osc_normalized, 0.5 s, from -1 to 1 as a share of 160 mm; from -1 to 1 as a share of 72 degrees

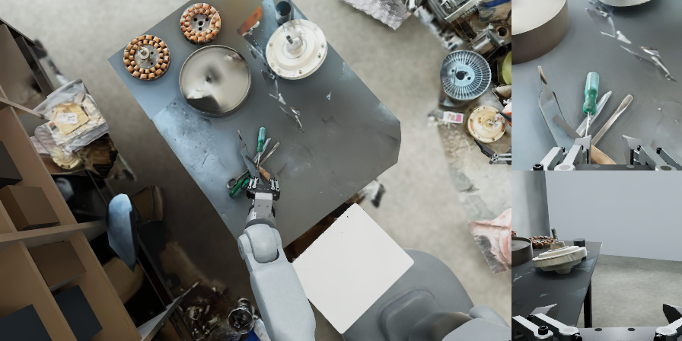R 540 -333 202, 93 24 -27, 25 -97 1, 101. L 749 232 79, 53 -39 -75, -58 -82 1, 31. Camera 684 300 1266, 7 -4 -100, -51 -86 0

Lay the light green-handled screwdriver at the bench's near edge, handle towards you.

[0.000, 0.000, 0.000, 0.000, 0.000, 0.000, -1.00, 0.237, -0.106, -0.126, 0.008, 0.011, -0.033, 0.40]
